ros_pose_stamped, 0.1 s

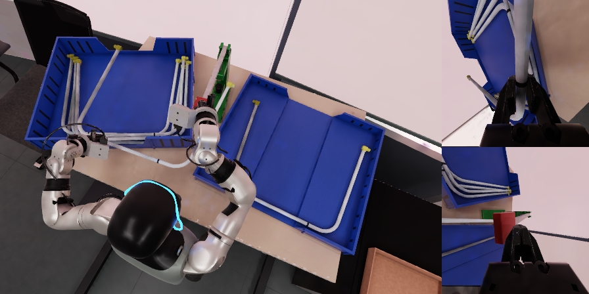R 375 60 353, 73 49 -49, 52 8 85, 0. L 201 375 139, 65 -1 -76, -76 -6 -65, 13. Camera 20 -142 964, 38 14 -92, 43 -90 4
right_pose: {position: {x: 0.3745, y: 0.0595, z: 0.3530}, orientation: {x: 0.490, y: 0.710, z: 0.471, w: 0.186}}
right_gripper: {position: 0.0000}
left_pose: {position: {x: 0.2011, y: 0.3745, z: 0.1387}, orientation: {x: -0.680, y: 0.644, z: -0.259, w: 0.234}}
left_gripper: {position: 0.0125}

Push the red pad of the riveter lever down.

right_pose: {position: {x: 0.3748, y: 0.0595, z: 0.3488}, orientation: {x: 0.492, y: 0.708, z: 0.471, w: 0.186}}
left_pose: {position: {x: 0.1956, y: 0.3998, z: 0.1363}, orientation: {x: -0.678, y: 0.646, z: -0.259, w: 0.237}}
left_gripper: {position: 0.0000}
